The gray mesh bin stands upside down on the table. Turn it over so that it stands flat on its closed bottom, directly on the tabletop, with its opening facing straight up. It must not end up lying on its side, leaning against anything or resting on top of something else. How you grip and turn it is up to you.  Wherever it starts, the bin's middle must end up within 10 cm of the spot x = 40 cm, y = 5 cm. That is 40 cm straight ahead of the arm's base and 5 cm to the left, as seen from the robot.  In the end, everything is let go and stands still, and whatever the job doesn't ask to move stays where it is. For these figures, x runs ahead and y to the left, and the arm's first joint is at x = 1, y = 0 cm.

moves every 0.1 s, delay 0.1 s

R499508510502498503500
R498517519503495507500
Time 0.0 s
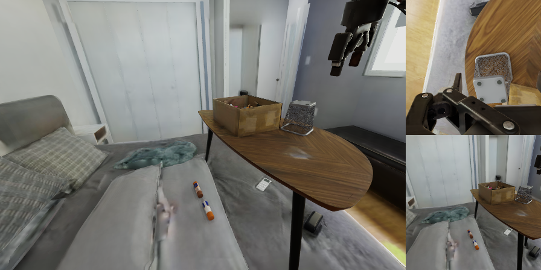C525 R601514372515597517413521455089e618440243

R496526529506492511500
R495533535507490515500
R496528528506492512500
R494527527506492513500
R492524525507491513500
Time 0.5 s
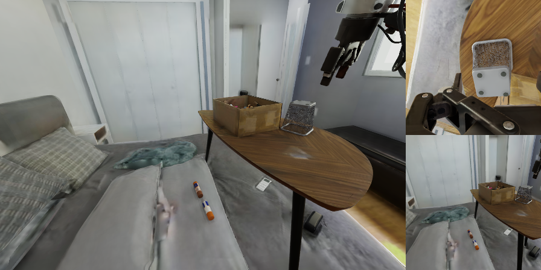C525 R600523381501597524415514449089e619440248

R492519521506492512500
R494519518506492511500
R494517516506493510500
R493515515507493510500
R494513513506494509500
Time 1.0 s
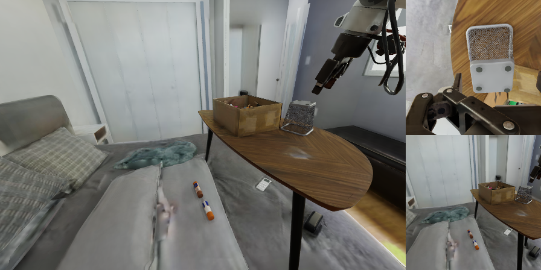C525 R598530388486595529419505442089e620439254

R496508509505496506500
R497507508504497505500
R497506507505497505500
R496507508505496506500
R497508508505496506500
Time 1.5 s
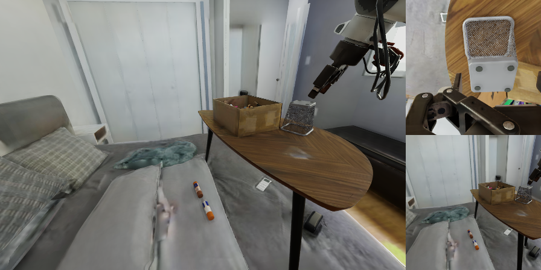C525 R597534390478593531421502439089e621439256

R497508508505496506500
R498506507504497504500
R499503505503498503500
R500501504503499502500
R500500504503499501500
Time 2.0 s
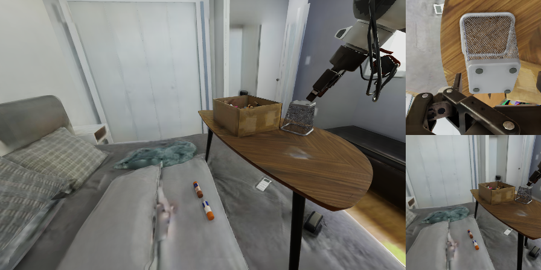C525 R596536391472590532424499435089e622439259

R500499504
R500499504
R500500503
R501500503
R501500503
R501499503
R501499504
R501499504
R501499504
R501499504
R501499504
R501500502
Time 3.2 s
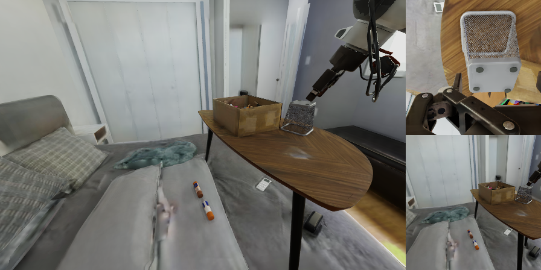C525 R596536392471590533424500435089e622439259

hold
hold
hold
hold
hold
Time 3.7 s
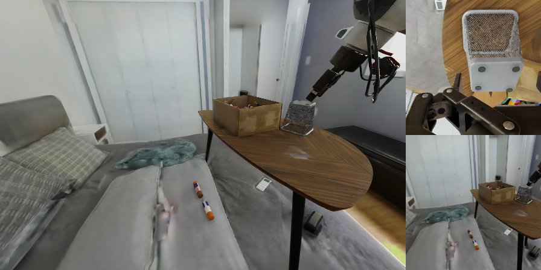C525 R596536392471589534424500435089e622439259

R493509508
R487518515
R486527517
R489534517
R494529514
R498522511
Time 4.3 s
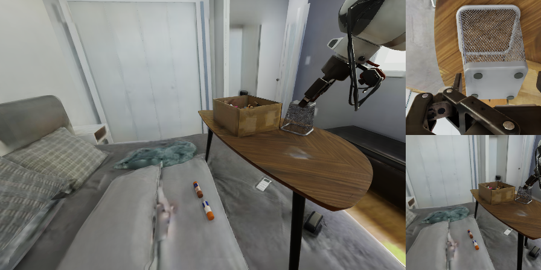C525 R592544395470589535424500435089e620439265

R500511509
R500504507
R500499507500501500460
R500497506500501500460
R499497506500500500460
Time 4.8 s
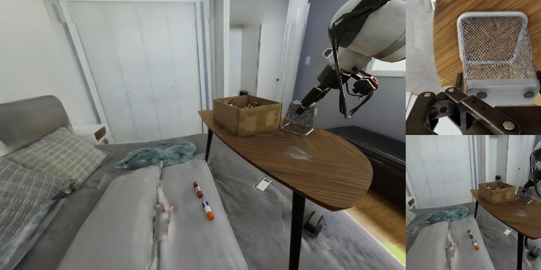C525 R592549396471589535424500435082e618440269

R499497505500500500460
R499497505500500500460
R499497505500500500460
R499497505
R499497505
R499497505
R499498505
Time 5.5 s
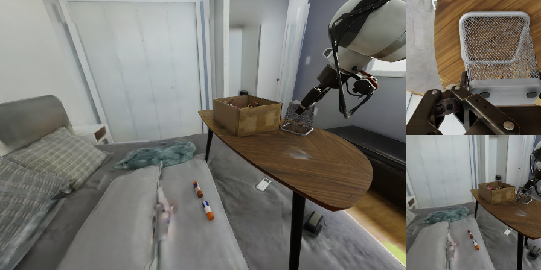C525 R592548396471589535424501435077e618440269

R499491501496502501490
R499484498492504501490
R501479492486509502490
R504475488481512502490
R506475482478514502490
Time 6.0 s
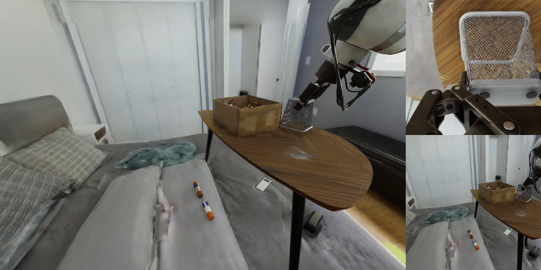C525 R591545397471591530421495439077e617440270

R508476479476515502490
R509480475476516502490
R510483473476516501490
R510488471475516500490
R510490470475516500490
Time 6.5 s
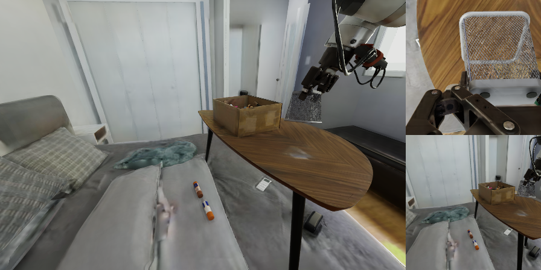C525 R592537390468594510413475457077e618440269

R510494469474516499490
R510496469474516499490
R508498469474516499490
R506498469474516500490
R503499470474517500490
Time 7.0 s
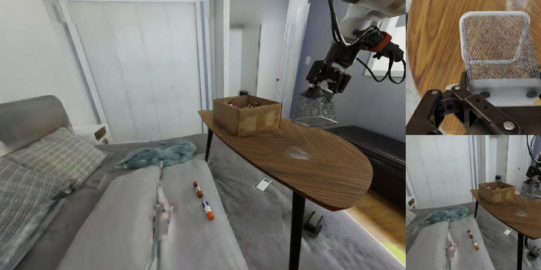C525 R592535379465593488409463482077e617440272

R501499470474517501490
R499500470474517501490
R497501471474517502490
R495502472474517502490
R493503472474517501490
